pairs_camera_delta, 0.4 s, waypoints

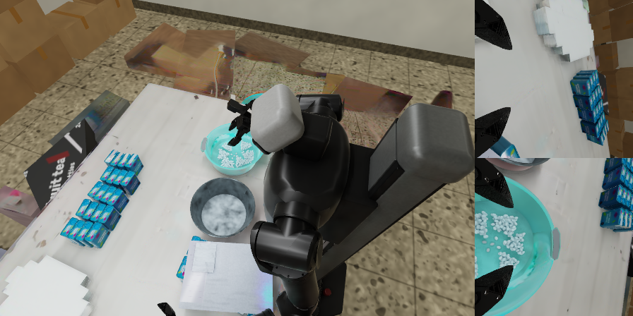R -48 -99 1302, -59 46 67, 4 -81 59, 92. L -310 536 876, -61 -7 79, 65 -60 46, 92. Camera 1182, 0 -58 -81

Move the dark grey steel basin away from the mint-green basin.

R: position x=+26 y=-100 z=-38 rotation rx=+0.4 ry=-6.9 rz=+3.0
